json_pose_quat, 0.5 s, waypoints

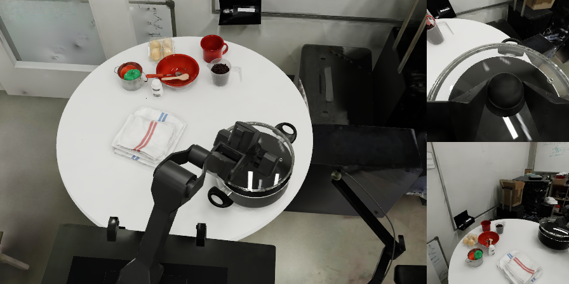R 473 -236 192, 68 -34 -65, -45 -90 1, 41. Camera -208 -197 1266, 54 6 -84, 12 -99 0
{"arm": {"position": [0.473, -0.236, 0.192], "rotation": [0.099, 0.884, -0.206, 0.409], "gripper": 0.041}}

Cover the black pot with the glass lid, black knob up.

{"arm": {"position": [0.472, -0.239, 0.183], "rotation": [0.095, 0.891, -0.207, 0.393], "gripper": 0.000}}
